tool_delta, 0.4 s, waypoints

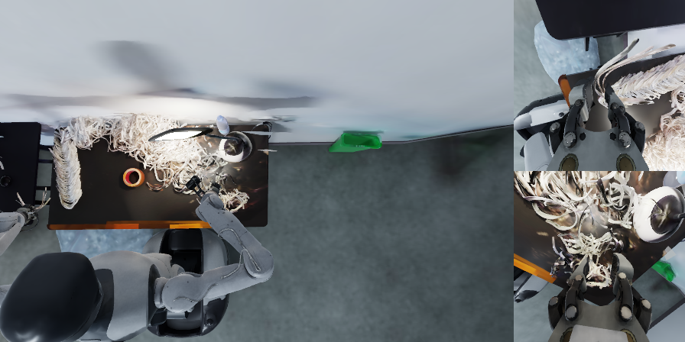R -222 1351 61, -12 91 41, 69 -22 69, 40. L -1140 1377 -57, -32 92 22, 13 -19 97, 17. Camera 1501, 0 99 10, 100 0 0

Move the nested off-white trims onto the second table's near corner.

R500500500 L576465543506502448486
